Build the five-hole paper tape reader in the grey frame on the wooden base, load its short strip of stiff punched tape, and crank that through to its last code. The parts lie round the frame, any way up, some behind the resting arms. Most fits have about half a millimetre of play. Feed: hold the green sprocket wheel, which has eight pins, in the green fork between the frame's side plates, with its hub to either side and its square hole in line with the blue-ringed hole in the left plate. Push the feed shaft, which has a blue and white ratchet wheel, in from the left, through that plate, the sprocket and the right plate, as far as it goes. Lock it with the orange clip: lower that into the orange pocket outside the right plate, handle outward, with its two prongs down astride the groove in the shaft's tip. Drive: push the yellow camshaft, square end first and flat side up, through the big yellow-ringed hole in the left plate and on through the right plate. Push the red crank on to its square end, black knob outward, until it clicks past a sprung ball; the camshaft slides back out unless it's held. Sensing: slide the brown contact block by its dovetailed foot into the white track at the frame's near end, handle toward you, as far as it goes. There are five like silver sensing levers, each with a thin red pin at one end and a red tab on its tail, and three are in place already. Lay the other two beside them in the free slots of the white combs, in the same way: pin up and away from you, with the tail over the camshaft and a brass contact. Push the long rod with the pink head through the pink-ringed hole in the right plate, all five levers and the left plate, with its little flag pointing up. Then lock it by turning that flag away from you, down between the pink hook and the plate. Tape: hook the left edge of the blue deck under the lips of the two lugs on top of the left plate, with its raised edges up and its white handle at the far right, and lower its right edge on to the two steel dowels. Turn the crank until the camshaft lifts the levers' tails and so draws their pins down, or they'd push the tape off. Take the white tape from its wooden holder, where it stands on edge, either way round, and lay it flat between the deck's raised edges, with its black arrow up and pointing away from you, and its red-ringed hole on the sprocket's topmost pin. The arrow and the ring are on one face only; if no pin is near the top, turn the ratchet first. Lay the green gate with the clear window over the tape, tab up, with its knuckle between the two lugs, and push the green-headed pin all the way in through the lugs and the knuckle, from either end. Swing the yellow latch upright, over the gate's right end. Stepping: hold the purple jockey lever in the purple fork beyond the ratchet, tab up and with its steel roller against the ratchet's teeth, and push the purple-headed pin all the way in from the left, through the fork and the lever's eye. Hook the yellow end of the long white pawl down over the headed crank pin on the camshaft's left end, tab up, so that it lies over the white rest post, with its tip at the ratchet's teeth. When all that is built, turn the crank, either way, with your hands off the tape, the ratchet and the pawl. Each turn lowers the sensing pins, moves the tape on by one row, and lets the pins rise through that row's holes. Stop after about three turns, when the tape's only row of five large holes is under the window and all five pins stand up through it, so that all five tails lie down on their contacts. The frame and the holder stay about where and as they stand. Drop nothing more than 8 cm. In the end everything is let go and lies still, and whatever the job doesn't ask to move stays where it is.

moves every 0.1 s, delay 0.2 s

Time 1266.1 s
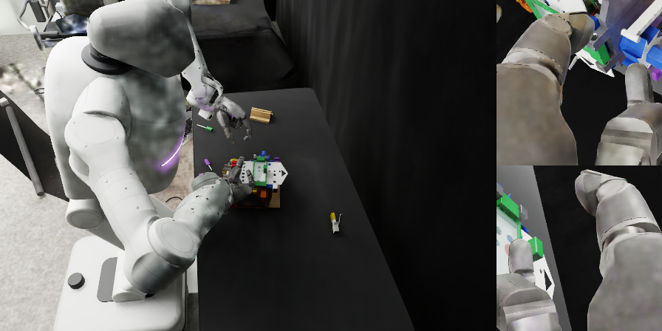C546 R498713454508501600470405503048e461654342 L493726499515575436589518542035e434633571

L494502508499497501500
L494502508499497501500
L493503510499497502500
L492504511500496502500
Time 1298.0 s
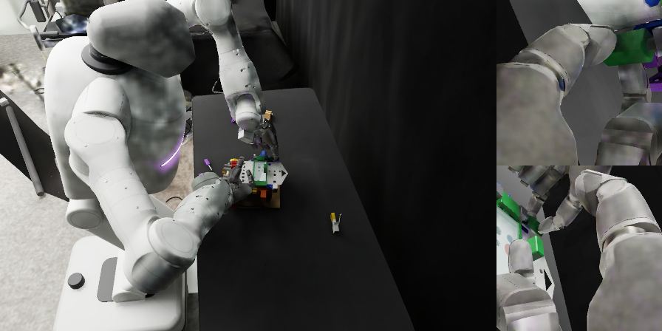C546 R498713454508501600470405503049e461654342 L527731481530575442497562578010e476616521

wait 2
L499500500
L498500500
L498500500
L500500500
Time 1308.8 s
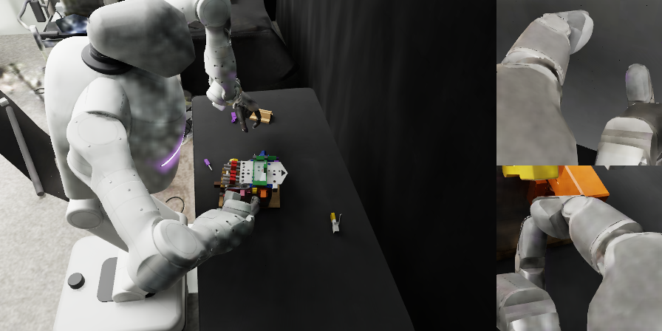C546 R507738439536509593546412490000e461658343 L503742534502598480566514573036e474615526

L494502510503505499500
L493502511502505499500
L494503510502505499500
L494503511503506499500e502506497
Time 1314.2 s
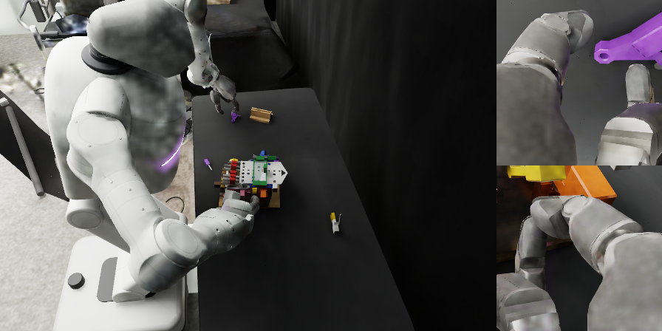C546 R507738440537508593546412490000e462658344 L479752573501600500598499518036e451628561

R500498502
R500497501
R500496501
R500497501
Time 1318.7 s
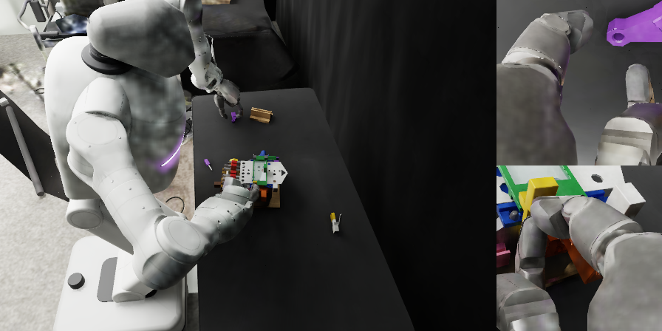C546 R507731446537508593546412489000e463657345 L483755568502600494598499517037e446631565

L502502497
L502502498501500499500e493503504
L501502499e490503506
L499503500
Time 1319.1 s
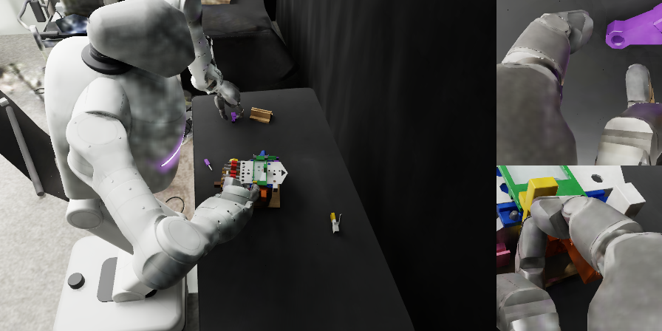C546 R507731446537508593546412489000e463657345 L485756567504600496598497517037e445632565

L501503499
L501504500501499499500
L500504500
L500503499e492504504
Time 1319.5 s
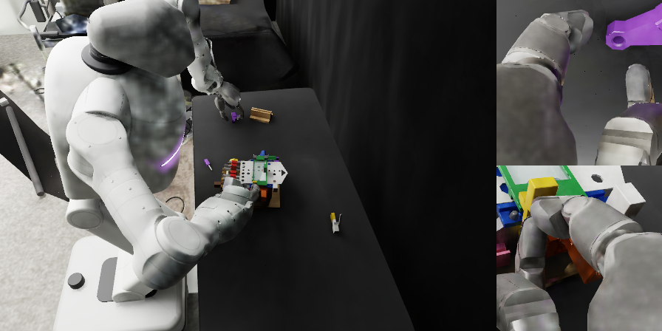C546 R507731446537508593546412489000e463657345 L485757567504600497598496518037e443634567

L501503499e490505505
L499504502
L500502500
hold
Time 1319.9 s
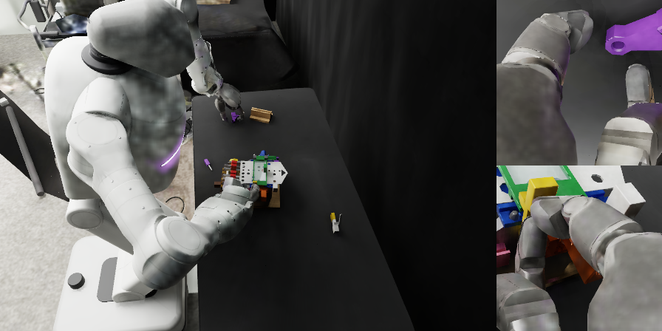C546 R507731446537508593546412489000e463657345 L485759567505600497598496518037e441635567

hold
hold
L500500500500500500484
L500500500500500500484
L500500500500500500494
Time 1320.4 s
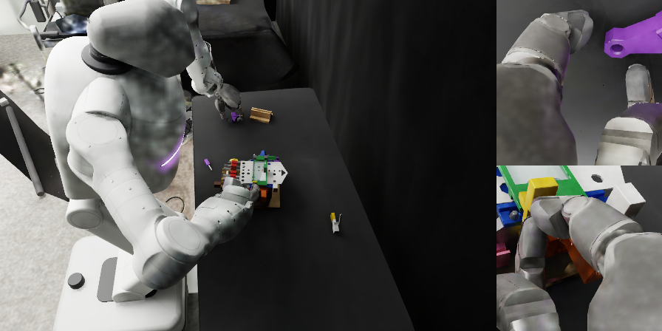C546 R507731446537508593546412489000e463657345 L485759567505600497598496518029e441635567

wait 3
L500501500
hold
L500501500
L501501500
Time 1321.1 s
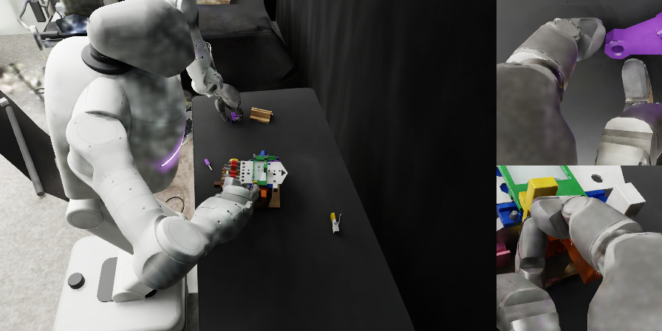C546 R507731446537508593546412489000e463657345 L485759567505600497598496518022e441636567

L501502500e493503504
L500502500500499499500e491503504
L497502502
hold
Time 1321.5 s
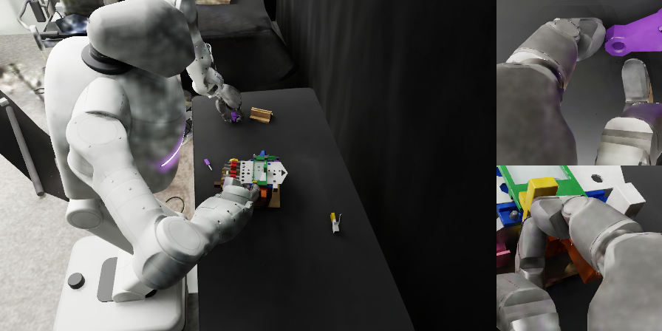C546 R507731446537508593546412489000e463657345 L485760567505600497598495519022e440637568

L500501500
hold
L500501500
L500501500e494503503
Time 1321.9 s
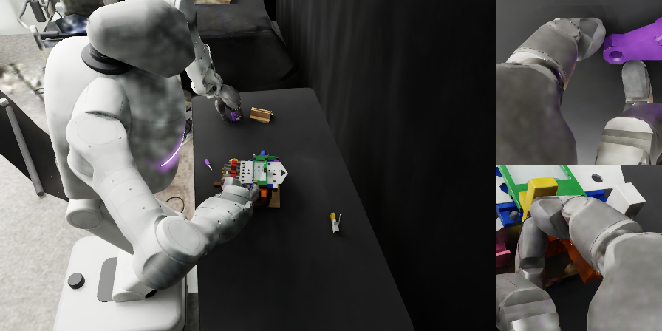C546 R507731446537508593546412489000e463657345 L485760567505600497598495519022e439637568

L500502500e493503503
L499502502
L500501500
L499502500
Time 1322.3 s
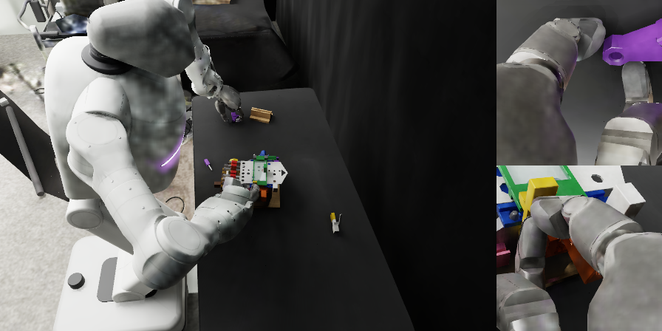C546 R507731446537508593546412489000e463657345 L485761567506600497598495519022e438638569

hold
hold
hold
hold
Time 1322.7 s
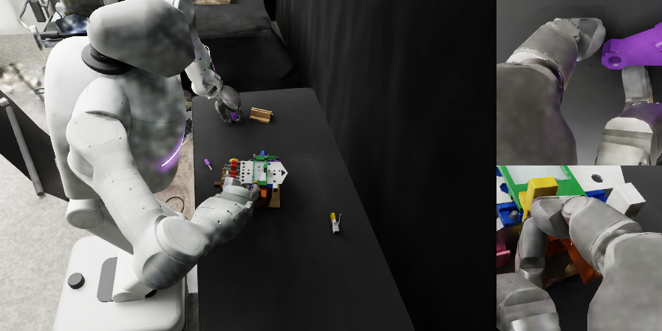C546 R507731446537508593546412489000e463657345 L485761567506600497598495519022e438638569

L500499500
L499498500
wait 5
L500499500
L500499500500500500479
L500500500500500500479
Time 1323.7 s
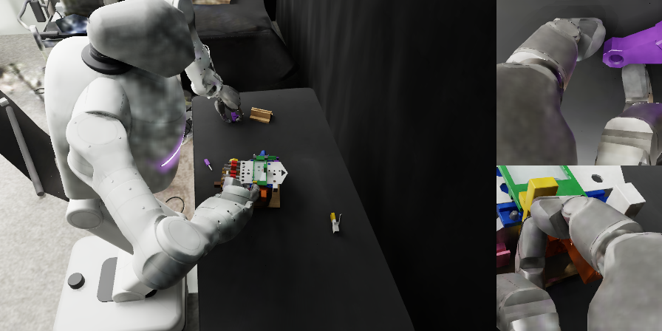C546 R507731446537508593546412489000e463657345 L485760567506600497598495519022e438638569

L500500500500500500490
L500500500500500500490
L500500500500500500490
hold
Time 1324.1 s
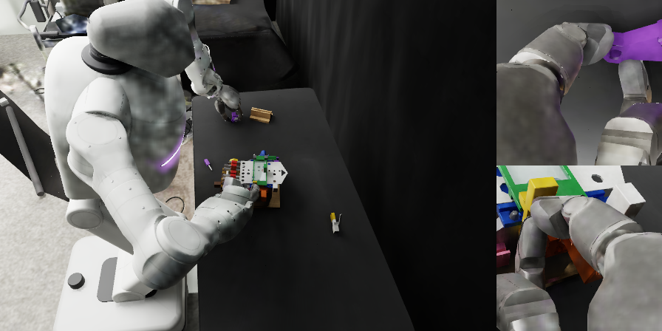C546 R507731446537508593546412489000e463657345 L485760567506600497598495519012e437637569

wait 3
R500499499 L500497500
R500498497 L500493499
R501498495 L501491499
R500499494 L501492499
R500498494 L501493500
R501498495 L501493500
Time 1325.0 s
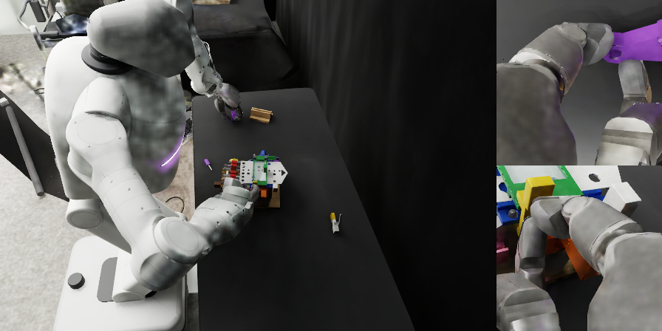C546 R507730445537508593546412489000e462656344 L485757566505600497598495519012e436635570

R501499496 L501494499
R500499497 L501496500
R500499497 L500496500e493498503
R500500497 L500496499e492498503
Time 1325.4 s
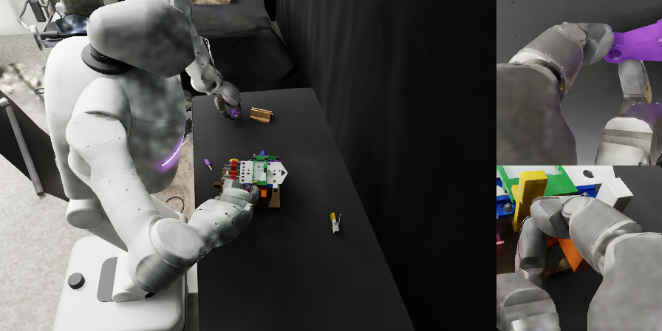C546 R507730443537508593546412489000e461656343 L485755566506600497598495519012e434633571

R501500497 L500496500
R501499498 L500496500
R500499498 L500496500
R500499497 L500497500
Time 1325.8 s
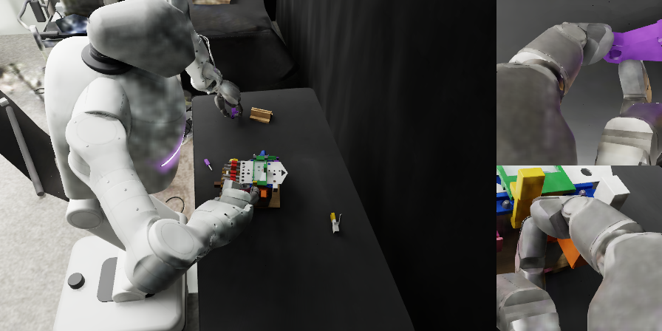C546 R507729442537508593546412489000e461655342 L485753566506600497598495519012e432632572

R500500497 L501497500
R501500498 L500496499
R501499498 L500496499
R500499497 L501496500
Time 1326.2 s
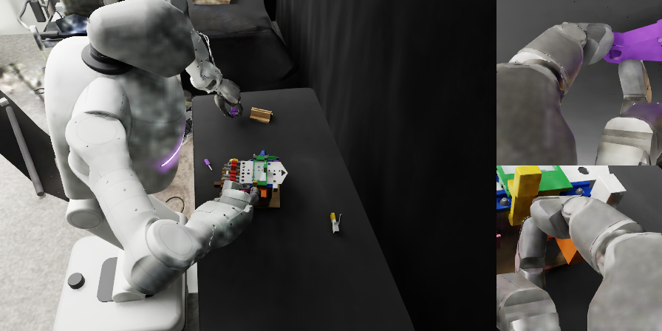C546 R507729441537508593546412489000e460655341 L485752566505600497598495519012e431631572

R500499497 L501496500
R501499498 L500497500
R501500498 L500497500
hold
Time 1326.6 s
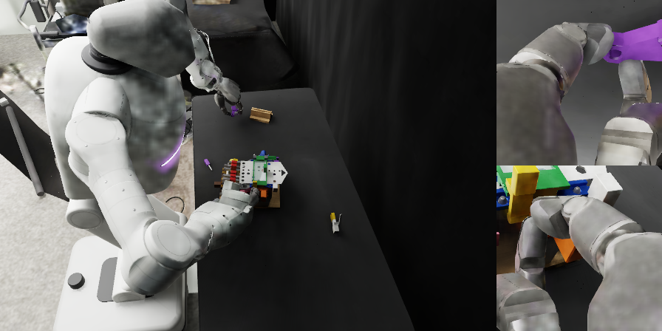C546 R507729440537508593546412489000e459655341 L485750566506600497598495519012e430630572

hold
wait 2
R500495497501501502539 L502498497500498501490
R501489494503501504539 L503496493499495502490
R502487494503501505523 L504495492499494502490
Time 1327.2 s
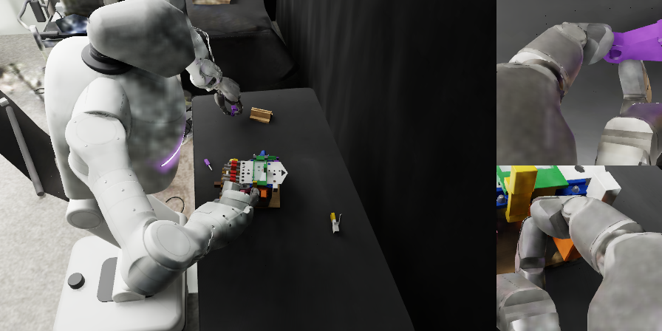C546 R507728440537508593546412489008e459654340 L485750565505600498598495519012e430629573

R502487494503501505500 L505495493499494502490
R501488494503501505500 L505495493498494502490
R501488494503501505500 L504495493499494502490
R501492496502500503500 L503497495499496501490
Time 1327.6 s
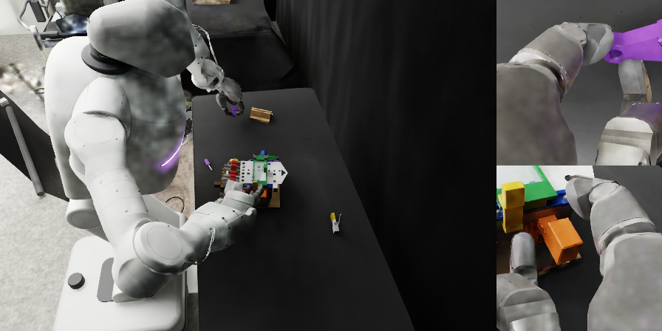C546 R507722437538506592553417484037e456652338 L487748562502600496596500528012e430628573

R500493500503500503500 L504496494498495502490
R498490502505500505500 L504494490498493503490
R497488503506499506500 L506492489498493503490
R497488503506499506500 L506493490497493503490
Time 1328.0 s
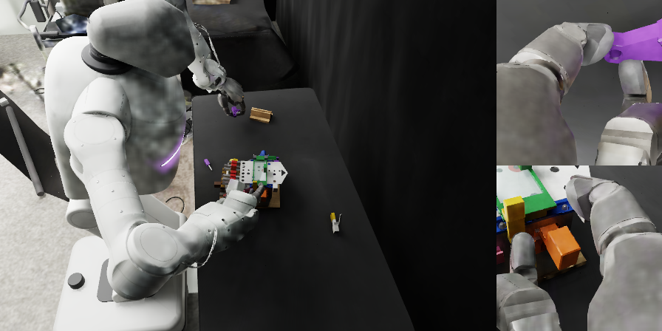C546 R507719436537504593558421480037e454651337 L488746559499600495594503535012e430627573

R498491502504500504500 L504495492498494502490
R499492500503501505500 L503495492498494503490
R499491499504501506500 L505493489497493504490
R500490499504501506500 L506493488496493504490
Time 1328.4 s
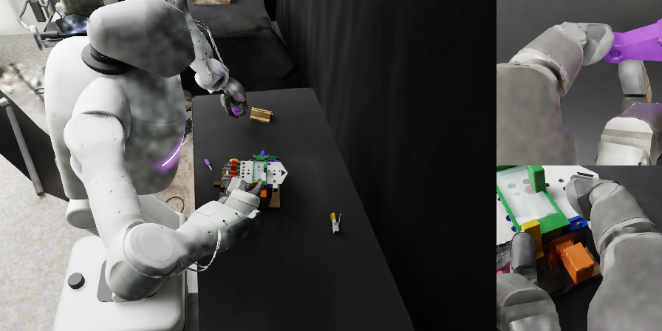C546 R506714437537500593565429474037e454650336 L490743554494599491589509545012e430625573

R500490500504501507500e501494499 L505493489496493504490
R500493500503501504500e502494500 L504495493498495502490
R503494495502503502500 L504496493498496502490
R505494491501506504500 L504495491496495503490
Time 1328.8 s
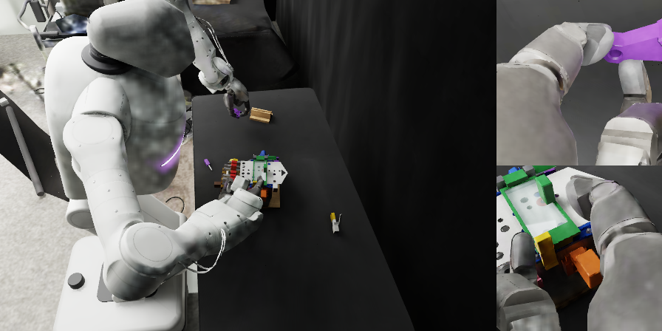C546 R506710437538498592570436469037e452649335 L492740550491599486584515552012e431624572

R506494490501506504500 L504494490496494503490
R507494489501506504500 L504494490496494504490e508494497
R507494489501506504500 L505494490496495504490e509494496
R504496494500504502500 L504496494498498501490
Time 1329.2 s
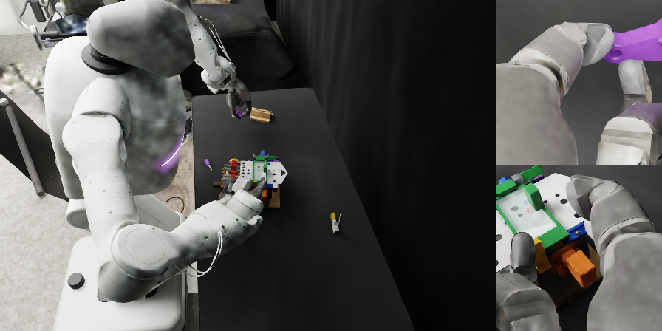C546 R508708433545498589571440463037e450648334 L493739547487597480579522557012e432624572

R499496504502502503500 L502497494497496502490
R497494510504502506500 L504495491495494504490
R497494511504502507500 L505494489495494504490
R497494511505502506500 L505493489495494504490
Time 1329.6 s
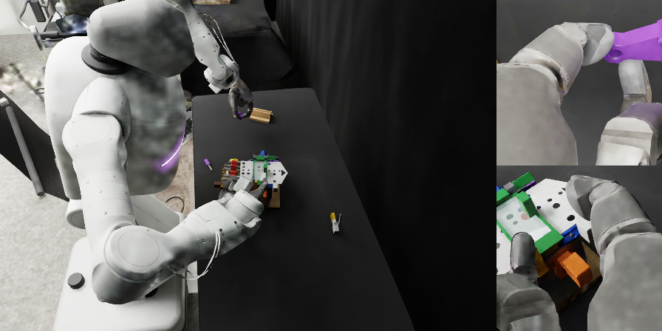C546 R509705433551499586572447456037e449648333 L495736543484595473573530561012e434622571

R498496508503501504500 L503495493497496503490e508494496
R498496508503501504500 L503496494497497502490e509493495
R498493510504501505500 L505495491495496502490
R497493511504500505500 L504495491495496503490
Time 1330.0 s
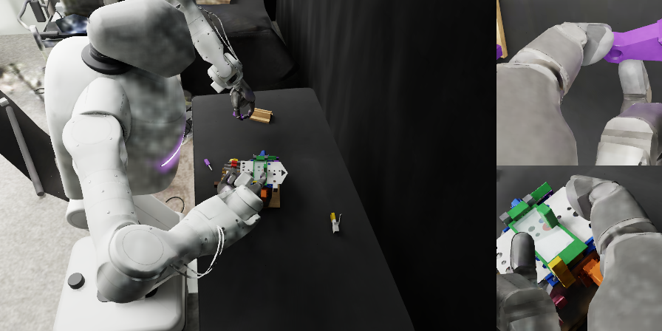C546 R508703437553497585575455452037e450648334 L496734539482592467568536564012e436621570

R497493511504500505500 L504495491495496504490
R497493512505500505500 L504495491495496504490
R498496508503500503500 L503497494497497502490
R501496501503502504500 L503496493496496502490e507494495
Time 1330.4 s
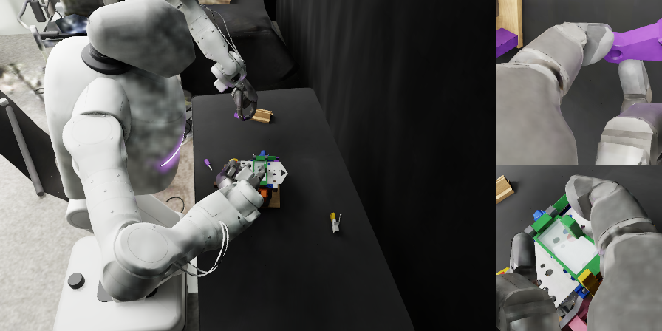C546 R507700442553496584578464449037e452648335 L498732535479589459562545565012e438620569

R504495498504504507500 L504494490493495504490e509493494
R504495497504504508500 L507492489493495504490
R503495497504503507500 L505494489494495504490
R502496497505503506500 L505494489493496504490
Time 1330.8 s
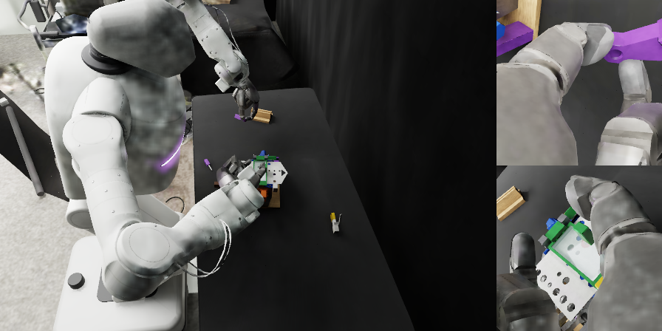C546 R508698442557496582579474444037e452649335 L500729532477584450555553565012e440618567

R502498496506503507500 L505494489492496504490
R502499496505503508500 L505494489492495504490
R502499497504503507500 L504494490493496504490e508496495
R501500499505503506500 L504494490493496504490e509495494
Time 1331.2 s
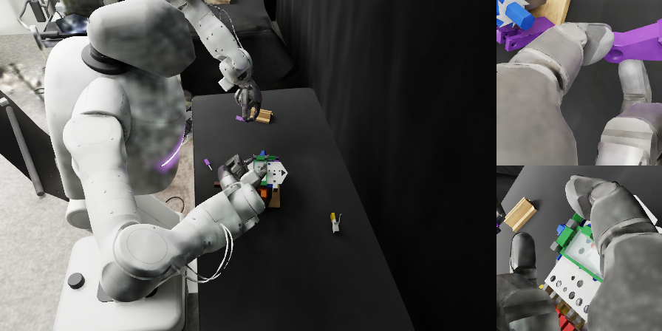C546 R509696441562496579578488439037e451649335 L502727527476576440547563562012e442618566

R500500501507502507500 L506492488492496503490
R500500502507502507500 L505493488491496504490
R500500502505502506500 L504495490492496504490
R499501503506501506500 L505495490492497503490
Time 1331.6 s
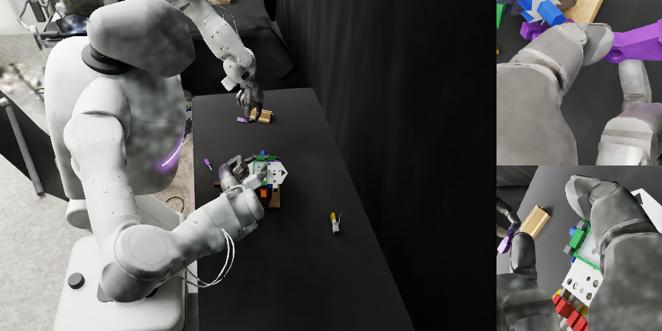C546 R509696441565495576576501435037e451651335 L504724522475567430539573556012e444618565

R499502505507502507500 L505494489491497503490
R498505504507502508500 L505494489491496504490
R499502504506501506500e489525503 L504495490493497503490e507499496
R498504505507501507500e489526505 L504494490493497503490e507499496
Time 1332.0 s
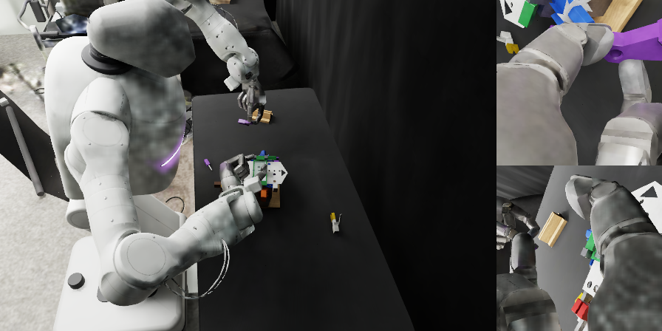C546 R509696442568494573573514433037e448659336 L506721518476556421533581548012e446619564

R498505507508502507500 L506492489491497503490
R498504507508502507500 L505494489490497503490
R499503505506501506500 L504495491492497503490
R499503507506501506500 L504495491492497502490
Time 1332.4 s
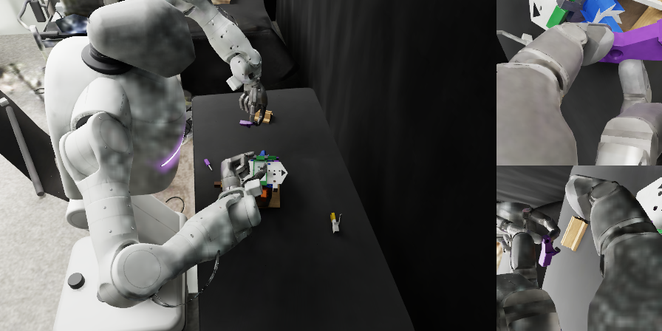C546 R509696445570492571570528434037e444669338 L508718514477545414527588539012e448620563

R499503509507502507500 L505494489490497502490
R498503509508502507500 L505494488490497503490
R499502507506502505500 L504495491492498503490
R498504508506502506500 L504495491492498502490
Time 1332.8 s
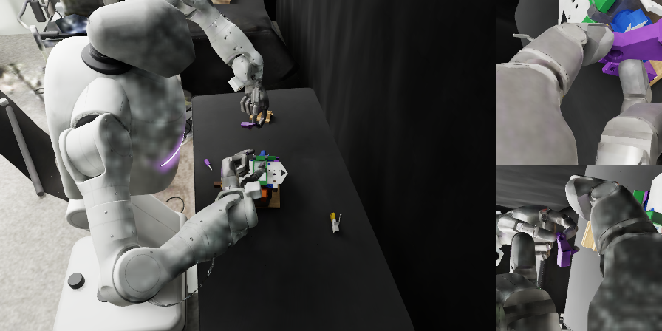C546 R509697448573491568565541436037e442675341 L509716509479532408522594527012e449623562

R500503510507503507500 L505494489490497502490
R499503511507503507500 L505493489489497502490
R499503508505503505500 L503495492492498502490
R499504509505503506500e489518512 L504496492492498502490
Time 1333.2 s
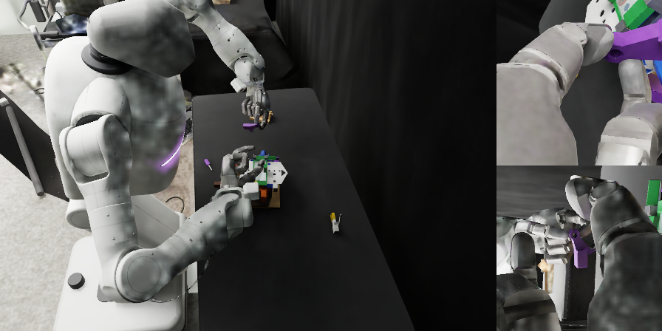C546 R509699452576492564558553438037e440682345 L511713505481518403518597515012e451626561

R499506512506504507500e486522516 L505494489490498502490
R498507513507504508500 L505494488489498502490
R499504509505503506500 L504495492492498501490
R499505509504503505500 L503496493493498501490
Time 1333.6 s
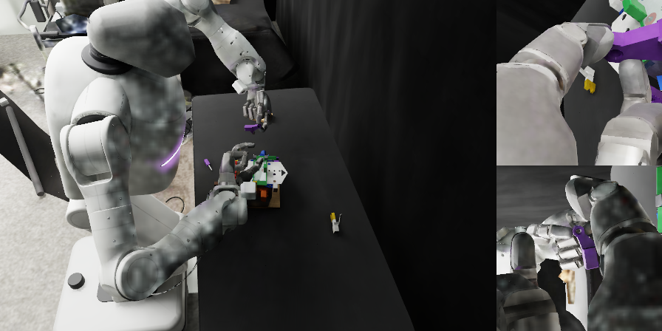C546 R508701456580494559549564441037e436688350 L513711501483504402515599501012e452629560

R499507511504503506500e485519518 L505495492492498501490
R498508513504503506500e481521521 L504495491492498501490
R497508513505504507500 L504495491491498501490
R499505509504503505500 L503497494493498501490
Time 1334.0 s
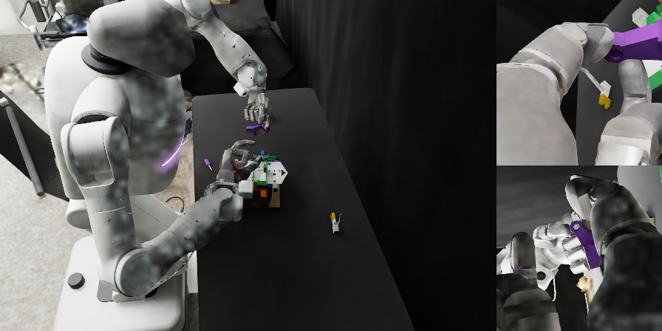C546 R508703460583497556541570442037e433694355 L514709499485495401514599492012e454632559

R499505509503502504500 L503497495495499500490
R499506511503503504500e485514520 L504495494494499500490
R498507511504503505500e481515523 L504496493493498501490
R498507511504502505500 L504496493493498500490
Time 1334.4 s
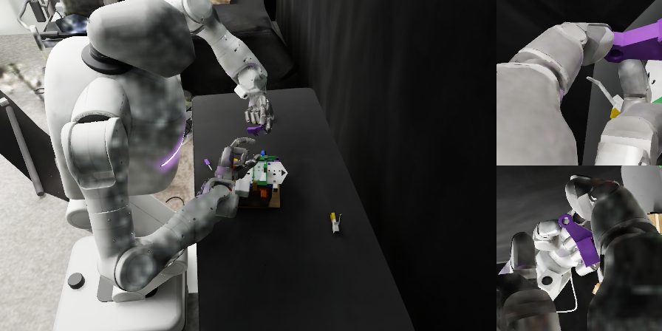C546 R508706465586500551533577445037e429699362 L515707496487483402513597482012e455635558

R498506510503502504500 L503496494494498500490
R498505509503502504500e487509517 L503497495494499501490
R499503505502501503500e486507516 L502498497496499500490
R499501502 L502498496496499500490
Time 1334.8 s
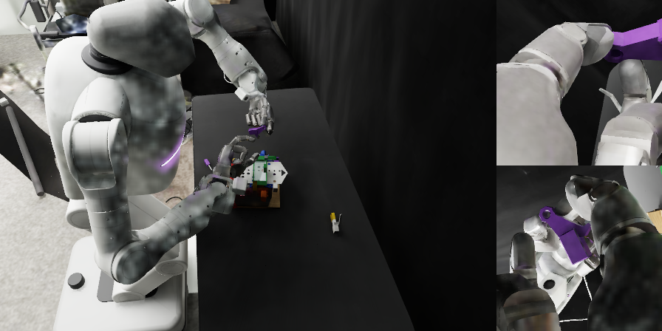C546 R507708469588503548526581448037e424703368 L517706493489474404513595473012e456637557

L503497495494499500490
L503496493494498500490
Re491503508 L503497494494498500490e497510500
Re489504510 L504497495494499500490e497512500
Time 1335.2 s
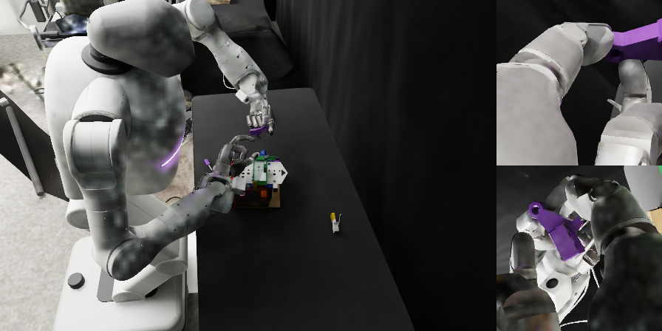C546 R507709470588504548524582448037e421705372 L517705491490468406514593467012e456640556

L502498497495499501490
L502497496496498501490
L502498497496499500490
L503498497496499500490
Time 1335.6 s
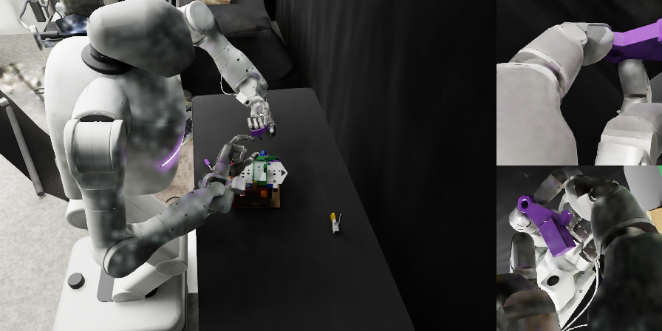C546 R507709470588504548524582448037e418705374 L518704489492461408514591460012e456643555

Re494502506 L502498497497498500490
Re494502507 L502497497497499500490e495509502
L502498497496499500490e495510501
L501500498497499500490
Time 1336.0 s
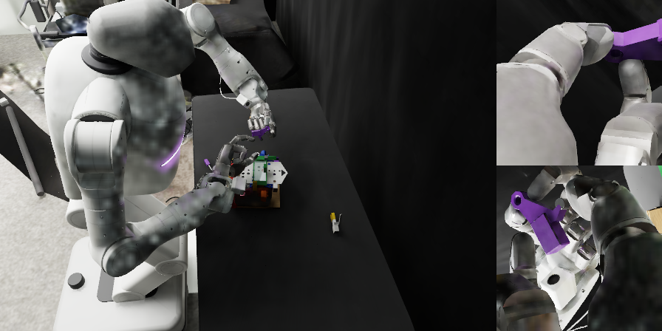C546 R507709470588504548524582448037e418706375 L519702488492456411515588455012e456645554

L502498497497499500490
L503498498496499500490
L502498498496499500490
L502498497497499500490e495509501
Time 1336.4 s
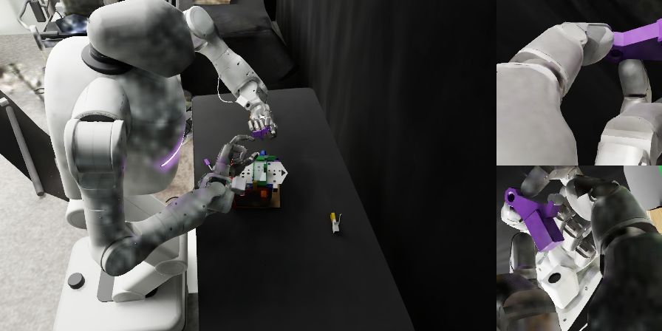C546 R507709470588504548524582448037e417706375 L519702487493452413515586452012e455648554

L502498497497498500490e495510501
L501501499498499500490
Re496501504
Re496501504
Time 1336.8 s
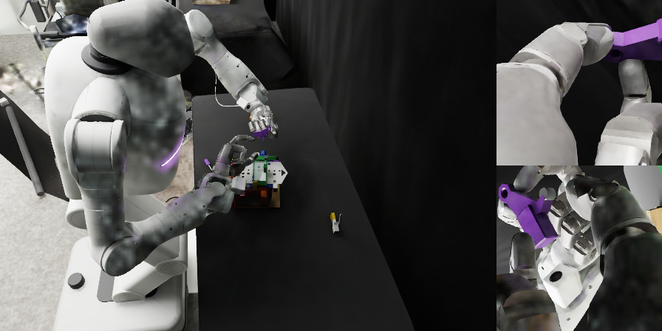C546 R507709470588504548524582448037e417706376 L520701486494449414516584448012e454651554

hold
hold
hold
R500498505499501500494
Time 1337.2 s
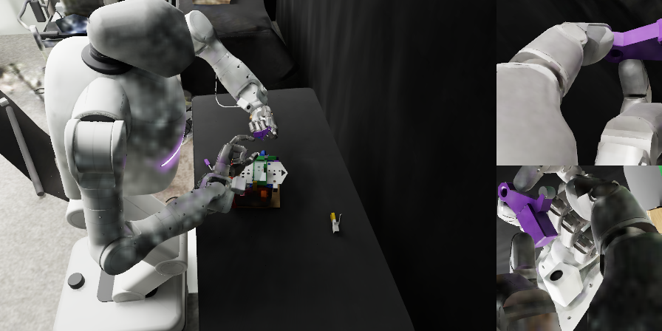C546 R507709470588504548524582448037e416706377 L520701486494448415516584448012e454651554

R500497510499501500494
R499497511
R499497509499501500500
R500497508
R500497508
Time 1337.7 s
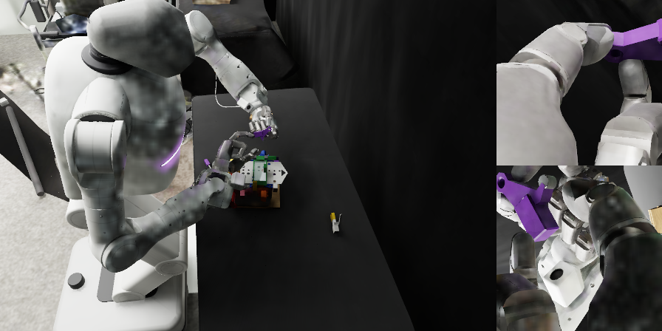C546 R506707474588505547524581447034e416707379 L520701486494448415516584448012e454651554

R500498505
R501499505499501500500
R501499506
R501498505
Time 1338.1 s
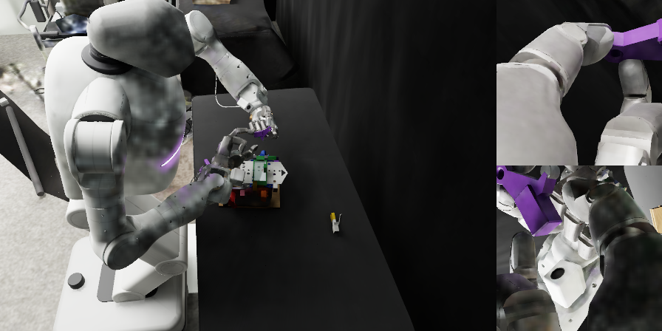C546 R506707477589505546523581446034e416707381 L520701486494448415516584448012e454651554

R501499504499501500500
R501499504e497501508
R501499504e497501508
R501499504
